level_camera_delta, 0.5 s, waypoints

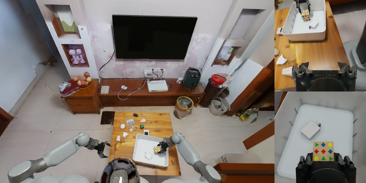R 230 1353 469, -47 88 -2, -3 0 100, 56. L -207 1205 398, 58 81 -1, -15 9 -99, 87. Camera 1394, 2 74 68, 100 -2 0

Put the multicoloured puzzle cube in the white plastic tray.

R500500500500500500531 L500500500500500500499
